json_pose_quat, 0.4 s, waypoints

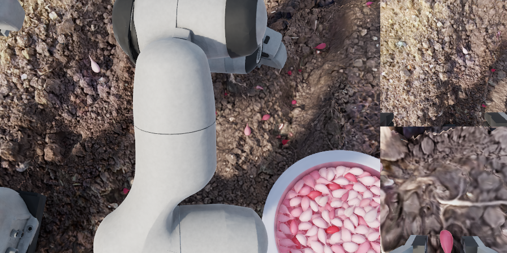R 508 -322 11, -6 -24 -97, -27 -93 24, 30. L 326 205 419, -2 0 -100, -1 -100 0, 78. Camera -9 -225 1161, 26 3 -96, 13 -99 0
{"right": {"position": [0.508, -0.322, 0.011], "rotation": [0.122, 0.983, -0.138, -0.013], "gripper": 0.030}, "left": {"position": [0.326, 0.205, 0.419], "rotation": [0.002, 1.000, -0.005, -0.009], "gripper": 0.078}}

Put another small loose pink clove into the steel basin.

{"right": {"position": [0.508, -0.327, 0.004], "rotation": [0.130, 0.981, -0.145, -0.019], "gripper": 0.032}}
